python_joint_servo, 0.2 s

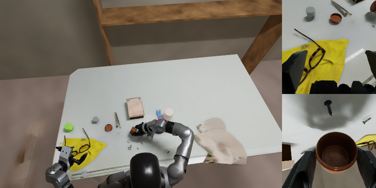R joints -100 -45 95 1 -74 -23 -13, 295 53 44, 14 73 -67, -90 38 22, 49. L joints 41 69 85 -4 -38 48 -86, 163 344 152, 71 -41 -57, -48 -88 4, 81. Camera -106 13 1050, 56 -2 -83, -7 -100 -2
right.servo_j([-1.746, -0.793, 1.659, 0.023, -1.295, -0.407, -0.227])
right.gripper.move(0.049)
left.servo_j([0.708, 1.200, 1.478, -0.063, -0.666, 0.840, -1.497])
left.gripper.move(0.081)

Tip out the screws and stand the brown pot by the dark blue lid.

right.servo_j([-1.699, -0.815, 1.651, -0.010, -1.379, -0.305, -0.249])
right.gripper.move(0.037)
